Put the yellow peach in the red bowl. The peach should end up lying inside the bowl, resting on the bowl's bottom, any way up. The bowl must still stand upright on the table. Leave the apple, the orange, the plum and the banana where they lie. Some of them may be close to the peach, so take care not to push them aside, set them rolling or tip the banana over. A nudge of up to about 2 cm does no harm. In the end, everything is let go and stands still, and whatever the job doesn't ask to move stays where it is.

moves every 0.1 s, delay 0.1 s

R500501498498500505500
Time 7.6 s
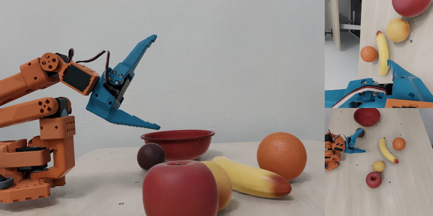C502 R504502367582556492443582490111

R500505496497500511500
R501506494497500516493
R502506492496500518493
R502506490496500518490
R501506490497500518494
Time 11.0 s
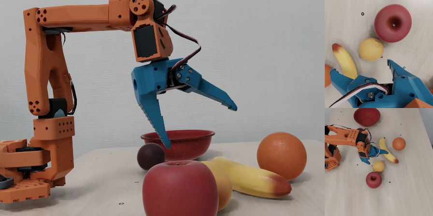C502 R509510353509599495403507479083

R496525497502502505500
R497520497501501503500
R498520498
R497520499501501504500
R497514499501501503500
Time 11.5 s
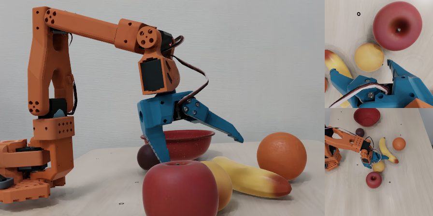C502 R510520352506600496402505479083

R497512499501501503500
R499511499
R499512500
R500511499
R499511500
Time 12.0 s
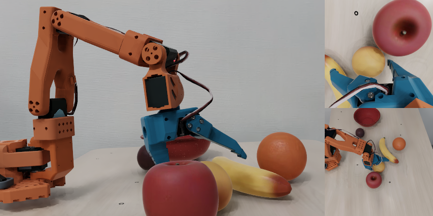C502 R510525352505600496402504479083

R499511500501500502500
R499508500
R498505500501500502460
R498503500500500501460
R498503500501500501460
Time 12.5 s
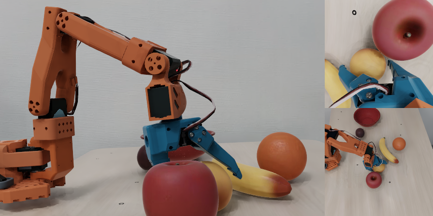C502 R511527352505600496402504479066

R497504500501501502460
R497504500501501502460
R497504500501500502460
R497504500
R497504500
R497504500
R497504500
R497504500
R497504500
R497504500
R497504500
R497504500
R497504500
R497503500
R498502500
R498502500
R498503501
R498503501
R498502500
R498502500
R498502501
R498502501
R498503501
R501497504500497501490
R504491508500494500490
R508486513499490499490
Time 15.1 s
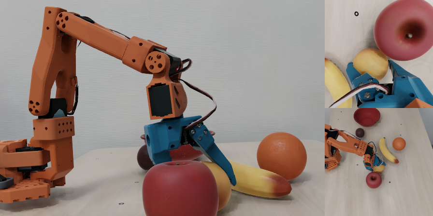C502 R511527352504600497402503478059

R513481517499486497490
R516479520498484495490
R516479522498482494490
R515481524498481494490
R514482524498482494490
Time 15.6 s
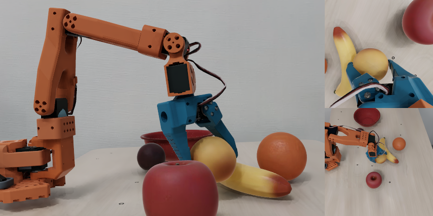C502 R516520362507600497412505453059

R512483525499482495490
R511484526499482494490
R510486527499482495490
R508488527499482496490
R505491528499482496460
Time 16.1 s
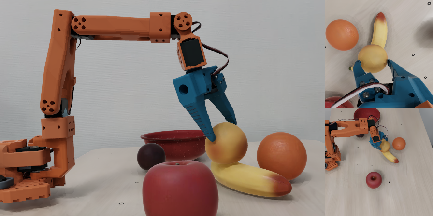C502 R524510375522598498433514427038

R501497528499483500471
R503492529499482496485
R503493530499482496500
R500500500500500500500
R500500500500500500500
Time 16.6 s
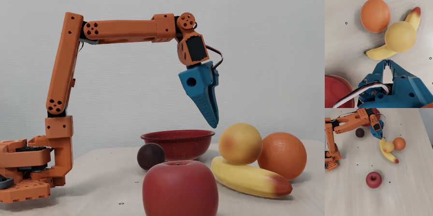C502 R525508388524597503457513411000

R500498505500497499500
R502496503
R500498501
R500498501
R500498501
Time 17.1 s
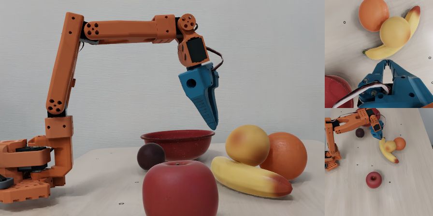C502 R525508388524597503456513411000

R500498501
R502493496498494498522
R504489491497489497522
R506487486495487495539
R506489481494485496526
R505491481493485496537
R505494481493485496525
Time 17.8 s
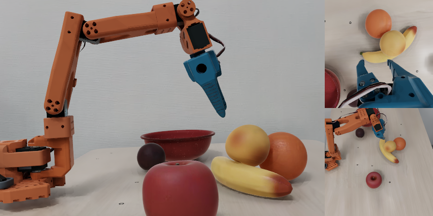C502 R527503383530595501481507402046

R505496482493485496528
R504498483493487497517
R503499489496493498509
R503499491497494498500
R502499490496492498500
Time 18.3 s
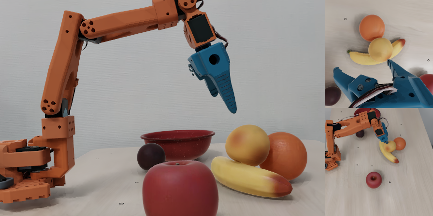C502 R528502376534594498505496400079

R503499490496493498500
R502499492496493498500
R502500492496493498500
R502500491496494498500
R502499492497495498500
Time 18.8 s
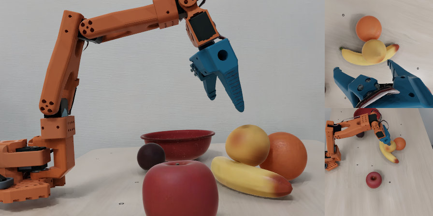C502 R529502372537593496519488403079

R501499495
R500499498
hold
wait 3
R505512496500501501500
R508523495
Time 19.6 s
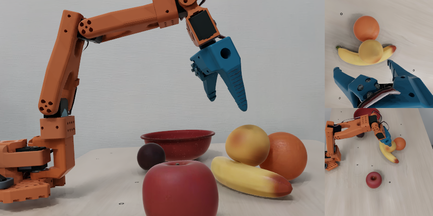C502 R530502371539592495522486403079

R504520496500500503500
R503515498
R506515499
R505516500
R502511500
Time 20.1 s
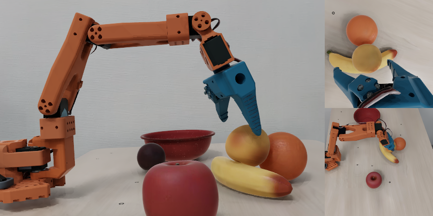C502 R534511370538592495522486403079

R501508501
R502508503
R501509503500499501500
R501508503
R501505503
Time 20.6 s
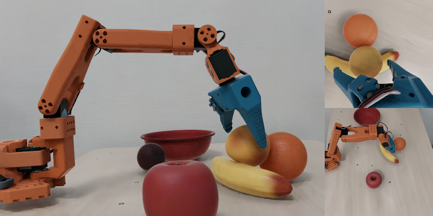C502 R535515369538592495522486403079

R501505503500499501500
R501507504
R501505503
R500502502500499501460
R500501503500499501460
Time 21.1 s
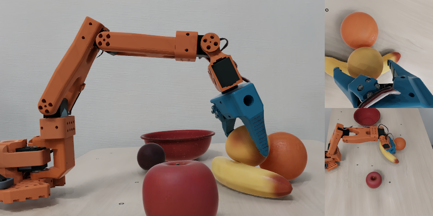C502 R536517369537593495522486403073

R499501503500499501460
R500501502500499500460
R500501502500500500460
R499501502500500501460
R500500502
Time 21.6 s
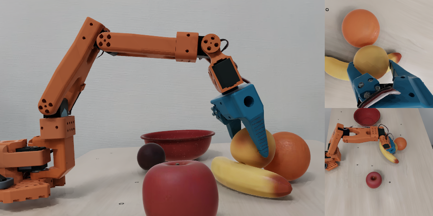C502 R536518370537593495522486403058

R500500502
R499501502
R499501502
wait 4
R499493501
R497486501500500499490
R497480507500498498490
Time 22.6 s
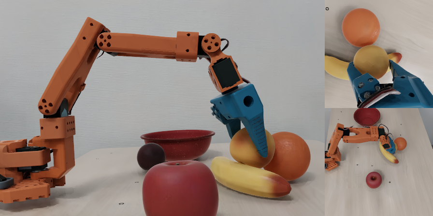C502 R535517370536593495522487403058

R499474513500497496490
R499476523501493496490
R501476529500490495490
R501484522500493496490
R500488523501493496490
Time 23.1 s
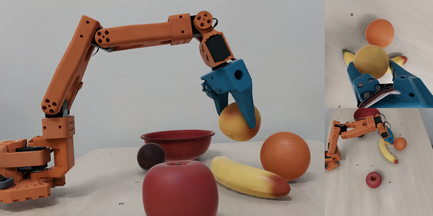C502 R534508379538592500533486407057

R498490531501491497490
R498488533501489496490
R496492532501490497490
R494495534502489498490
R494496533501489498490
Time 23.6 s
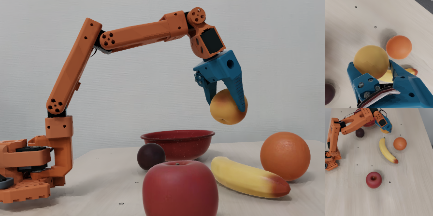C502 R533503394544590508548485414057

R492497532502490498490
R490499533502490498490
R490499531501489498490
R488500531501489498490
R486501532502489498490
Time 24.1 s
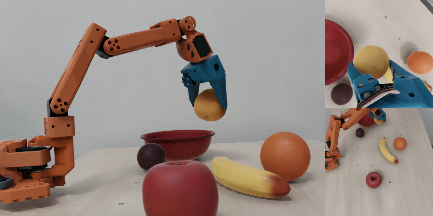C502 R528503411543589519564485425057

R486501531502490498490
R485503529502490499490
R483505528502490499490
R484503525502491499490
R489502516501494500490
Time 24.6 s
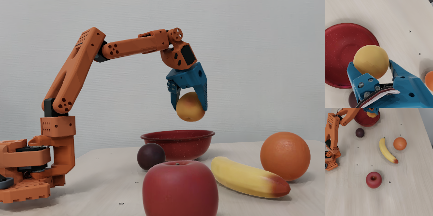C502 R520504426540587529577485438057

R492501513502496499490
R492501512502496499490
R491501511501496499490
R493501510501496499490
R494501508501497499490
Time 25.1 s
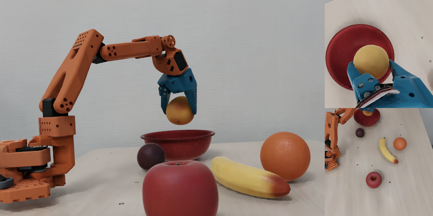C502 R516506432538586533582485444057

R496500506
R495501505501498500490
R495501506
R495501506501498500490
R496500505
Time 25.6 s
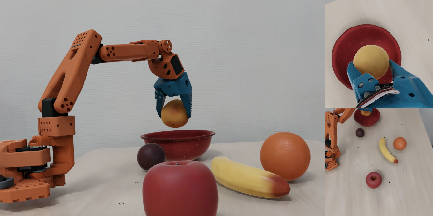C502 R513507435537586535584486447057

R498499503
hold
hold
hold
hold
hold
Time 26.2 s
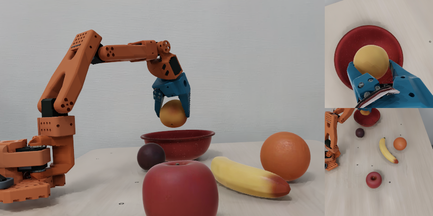C502 R513507436537586536584486448057

R501507502
R501516502
R502522502500499500490
R502524502
R501521501
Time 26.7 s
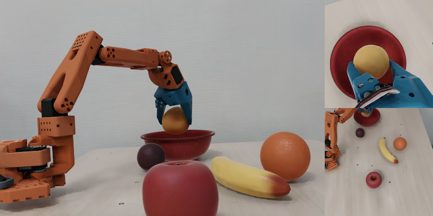C502 R514513437538584538584485448057

R500513501
R500510500
R500511500
R500511500
R500507500
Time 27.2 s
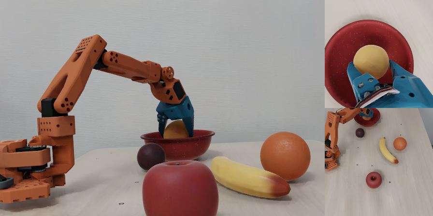C502 R514519438538585538584486448057

R500506500
R500507500
R500508499
R500507499
R500506500
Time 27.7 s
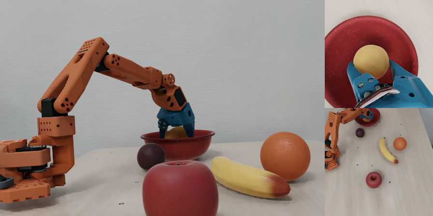C502 R515523438538585538584486448057

R500504500
hold
hold
hold
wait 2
R499501500500500500516
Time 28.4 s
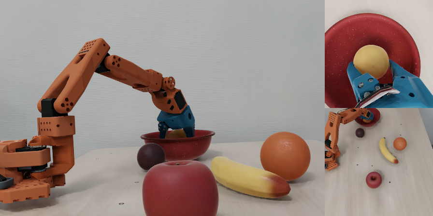C502 R514524438537585537584486448057

R500501499500500500516
R500500499500500500513
hold
hold
hold
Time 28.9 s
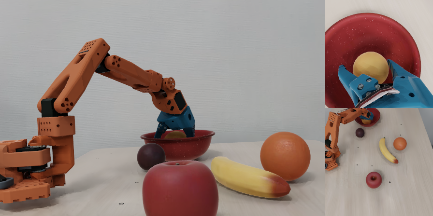C502 R514524438538585538584486448072

hold
R499493496
R498488491499502500500
R495476488
R491469485
R490465486
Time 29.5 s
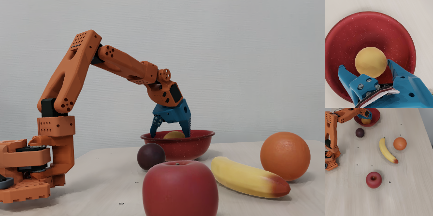C502 R512519435537585537584486448072

R491463488
R496477494
R500493498
hold
hold
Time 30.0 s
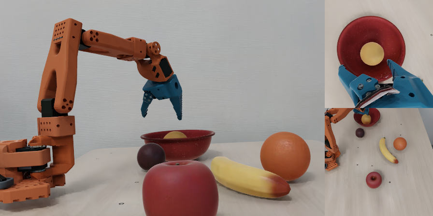C502 R508508431537585537584486447072

R501498499
hold
hold
hold
hold
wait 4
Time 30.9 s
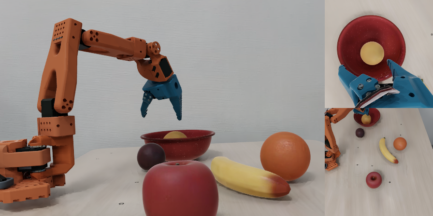C502 R508508431537586536584486448072

hold
hold
hold
hold
hold
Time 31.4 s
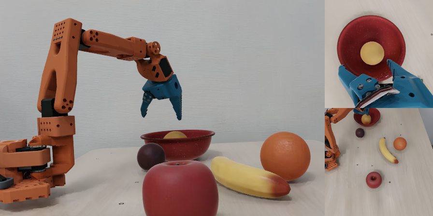C502 R508508431537586536584486448072

done
